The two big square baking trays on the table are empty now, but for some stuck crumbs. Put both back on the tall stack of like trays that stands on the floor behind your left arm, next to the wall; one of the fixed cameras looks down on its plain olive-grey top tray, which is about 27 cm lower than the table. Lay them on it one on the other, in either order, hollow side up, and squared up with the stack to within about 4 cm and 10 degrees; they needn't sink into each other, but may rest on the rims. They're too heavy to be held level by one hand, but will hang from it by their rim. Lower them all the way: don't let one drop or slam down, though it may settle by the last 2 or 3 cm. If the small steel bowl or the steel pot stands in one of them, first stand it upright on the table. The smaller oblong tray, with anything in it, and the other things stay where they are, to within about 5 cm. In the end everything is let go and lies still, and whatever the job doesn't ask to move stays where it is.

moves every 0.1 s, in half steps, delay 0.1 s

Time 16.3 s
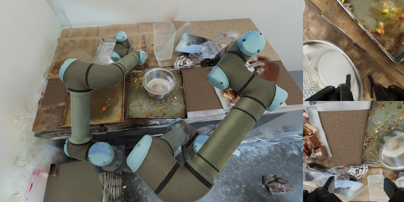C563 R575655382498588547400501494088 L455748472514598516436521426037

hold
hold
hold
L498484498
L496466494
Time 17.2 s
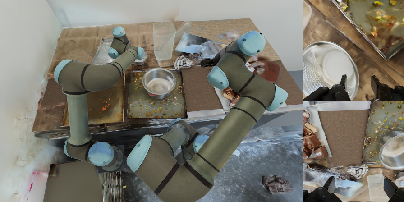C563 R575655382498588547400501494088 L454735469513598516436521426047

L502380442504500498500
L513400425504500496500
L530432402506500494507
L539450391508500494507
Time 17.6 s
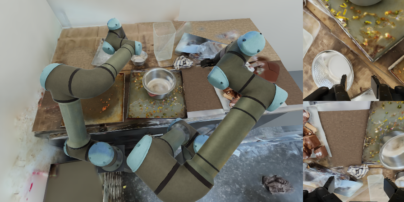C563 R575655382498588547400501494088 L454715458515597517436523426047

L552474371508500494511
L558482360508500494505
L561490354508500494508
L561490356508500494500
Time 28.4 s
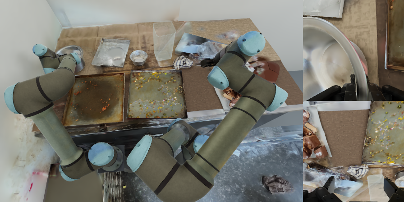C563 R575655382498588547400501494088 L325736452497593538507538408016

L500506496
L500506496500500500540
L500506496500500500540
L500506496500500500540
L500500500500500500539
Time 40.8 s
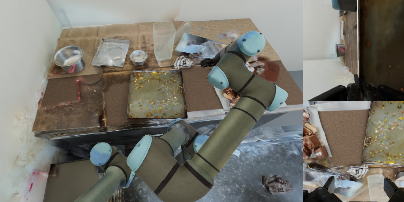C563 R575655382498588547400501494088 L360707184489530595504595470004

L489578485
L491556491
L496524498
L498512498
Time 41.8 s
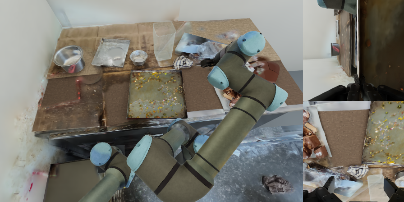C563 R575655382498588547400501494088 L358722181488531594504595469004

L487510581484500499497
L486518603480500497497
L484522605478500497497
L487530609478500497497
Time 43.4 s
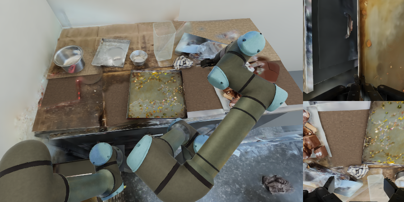C563 R575655382498588547400501494088 L349761250494585553510553416004

L492608569468500496497
L494618562468500496497
L494622559466500496497
L493628553468500496497
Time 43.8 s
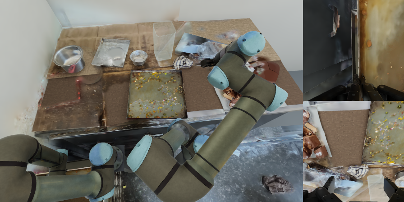C563 R575655382498588547400501494088 L348781262496594534511534407004

L495628550468500496497
L497618544474500498497
L496604540476500497497
L496574526484500499497
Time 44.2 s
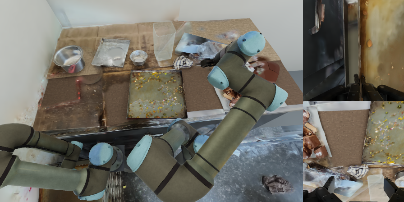C563 R575655382498588547400501494088 L347801270498599517512517402004

L495552518490500499497
L498524508
L498510504
hold
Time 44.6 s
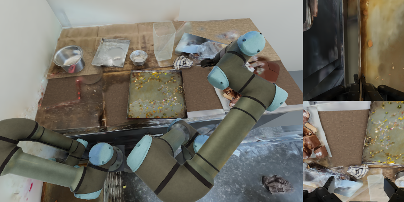C563 R575655382498588547400501494088 L347812274499600509512509401005

hold
L499510512496500500496
L499522522492502500496
L500532528490502501496
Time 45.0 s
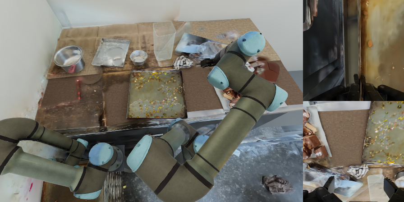C563 R575655382498588547400501494088 L347813275499600508512508401004

L499534522490502499496
L499530514492502498496
L498526506
L500514500
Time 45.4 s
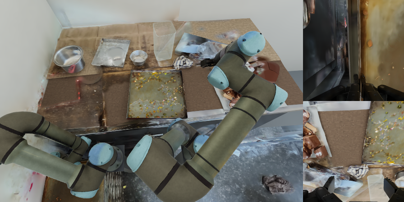C563 R575655382498588547400501494088 L347819278500600502511502401004

L498506500
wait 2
L500502500
L500504500
L500506500
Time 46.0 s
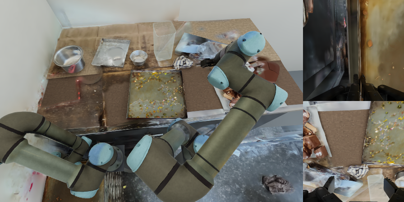C563 R575655382498588547400501494088 L347821278500600502510502401005

L500506500
L500506500
L500506500
L500506500
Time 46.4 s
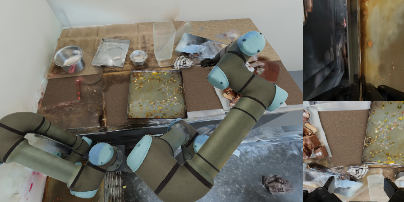C563 R575655382498588547400501494088 L347822279500600502510502401005

L500506500
L500500500
L500500500
hold
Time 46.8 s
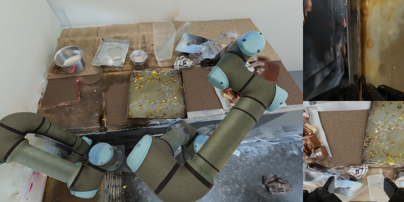C563 R575655382498588547400501494088 L346822279500600502510502401005

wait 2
L502500500500500500535
L502500500500500500535
L502500500500500500535
L500500500500500500525
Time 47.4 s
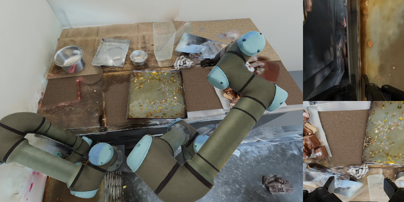C563 R575655382498588547400501494088 L346822279500600502510502401021

L500500500500500500513
hold
hold
hold
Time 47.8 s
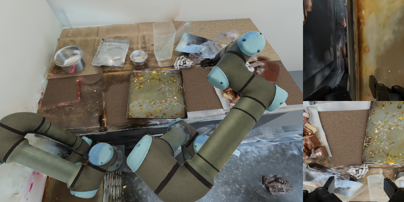C563 R575655382498588547400501494088 L346822279500600502510502401040

hold
R500486500 L500482500
R500474500 L500464500
R500444500 L498426502
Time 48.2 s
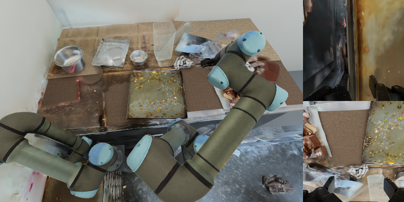C563 R575654382498588547400501494088 L347821278500600501510501401040

R500426500 L498402504
R500396500 L496368506
R500384500 L496352506
R500388500 L496340504
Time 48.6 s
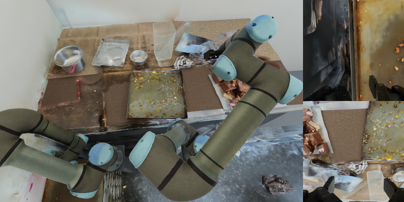C563 R575639382498588547400501494088 L347802279500600501510501401040

R500406502 L496340504500498502500
R500436502 L498344506500490500500
R500456500 L498346508500482500500
R500482500 L499352518500476500500
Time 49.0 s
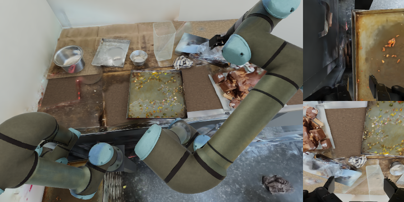C563 R575623382498588547400501494088 L347773280501600501514501401040

R500492500 L502356526500478502500
L507372542500480502500
L511384549500480502500
L514402565500480500500
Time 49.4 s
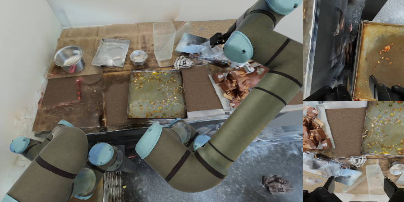C563 R575622382498588547400501494088 L348748285500600501527501404040

L517412575500482500500
L524432593500482500500
L528442602500482502500
L533462620500480502500
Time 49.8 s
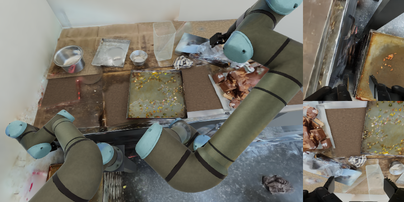C563 R575622382498588547400501494088 L352734299500600501539501408040

L534472632502478502500
L542488636502478500500
L546494629500478500500
L562498622500480500500
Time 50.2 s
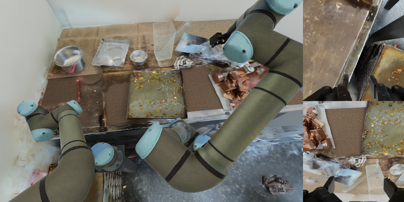C563 R575622382498588547400501494088 L359729323500600501551501414040

L569498618500478500500
L587498609500478500500
L594498602500478500500
L614498593500478500500
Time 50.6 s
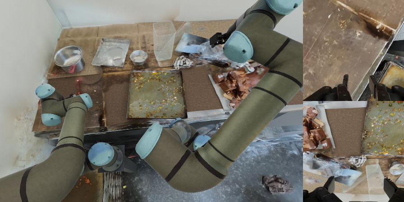C563 R575622382498588547400501494088 L372729344500600501562501422040

L622498587500478500500
L635498578500476500500
L639498572500476500500
L644498561500476500500
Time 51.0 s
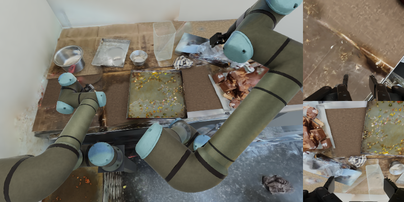C563 R575622382498588547400501494088 L395729359500600500573500432040

L646498555500476500500
L651498547500476500500
L653498543500476500500
L655498541502476500500
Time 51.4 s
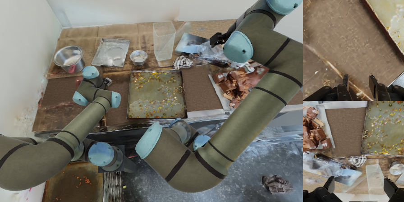C563 R575622382498588547400501494088 L422729369500600500583500444040

L653498539502474500500
L653498537502474500500
L655498537500476500500
L655500537500476500500
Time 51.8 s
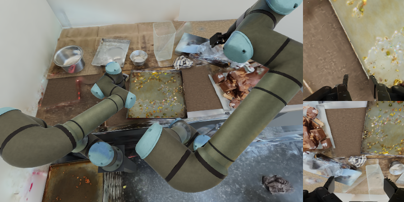C563 R575622382498588547400501494088 L450729375499600500591501458040

L655500537500476500500
L655498537500476500500
L655498537500476498500
L655498537500476498500
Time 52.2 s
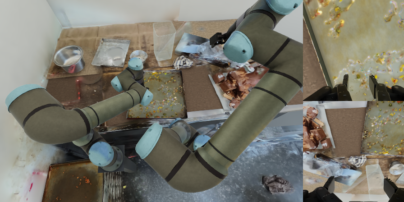C563 R575622382498588547400501494088 L479729382499600500596501472040

L654500535500476500500
L655498537500476500500
L654500535500476500500
L653500537500474500500
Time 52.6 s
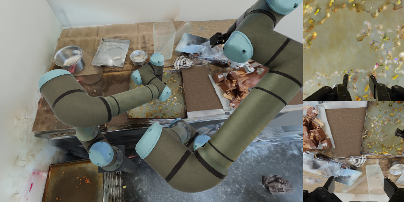C563 R575622382498588547400501494088 L507729389500600500599500487040

L654500535500476500500
L653500537500482500500
L654500535500492500500
L642510531
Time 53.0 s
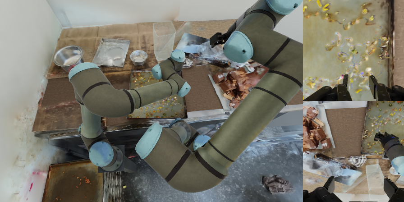C563 R575622382498588547400501494088 L535729395500600500600500501040

L630522528
L589544521
L561558514
L524556507
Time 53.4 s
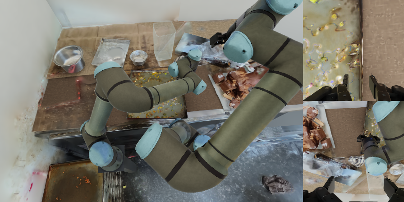C563 R575622382498588547400501494088 L556734400499600500600501501040

L512546503
L502524500
L500512500
hold
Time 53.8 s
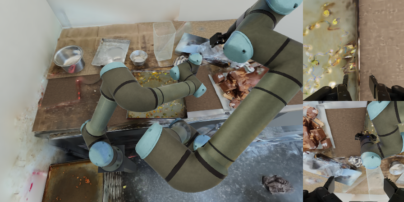C563 R575622382498588547400501494088 L558741401499600500600501501040

hold
L500520500
L500540500
L500564500
L500570500
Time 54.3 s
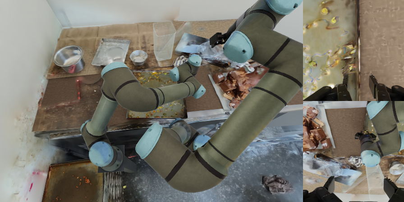C563 R575622382498588547400501494088 L558746401500600500600500501040

L500560500
L500542500
L500520500500498500461
L500508500500498500461
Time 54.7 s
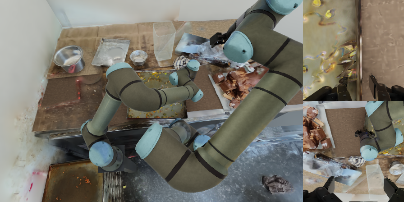C563 R575622382498588547400501494088 L558756401500600500600500501040

L500500500500500500461
L500500500500500500475
L500500500500500500490
hold
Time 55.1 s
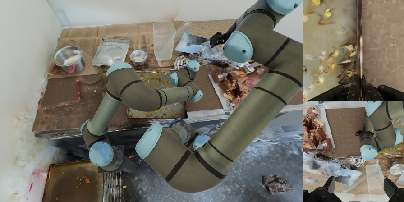C563 R575622382498588547400501494088 L558756401500600500600500502005

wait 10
L500484500500500496496
L498470500500500492496
L494430500501500482496
L492402500500500474496
